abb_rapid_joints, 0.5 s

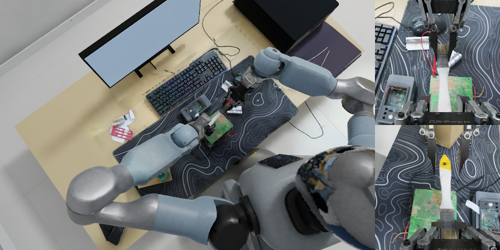R joints -13 52 -29 96 5 -19 -75, 365 6 171, -24 56 -79, 91 41 1, 21. L joints 124 34 -62 -129 -79 19 -6, 331 83 193, 22 -49 -84, -92 -40 0, 39. Camera 165 255 1277, 17 -6 -98, -34 -94 0
T_ROB_R: MoveAbsJ [-12.6,51.9,-29.3,96.2,5.1,-19.3,-75.4], vmax, fine, tool0;
T_ROB_R: g_MoveTo 21.3;
T_ROB_L: MoveAbsJ [123.8,33.8,-61.9,-129.2,-79.4,19.4,-5.5], vmax, fine, tool0;
T_ROB_L: g_MoveTo 39.1;

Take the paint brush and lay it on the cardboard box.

T_ROB_R: MoveAbsJ [-12.5,51.8,-29.3,96.2,5.2,-19.2,-75.3], vmax, fine, tool0;
T_ROB_R: g_MoveTo 0.0;
T_ROB_L: MoveAbsJ [129.5,38.6,-64.4,-126.6,-81.3,16.7,-9.4], vmax, fine, tool0;
T_ROB_L: g_MoveTo 39.7;
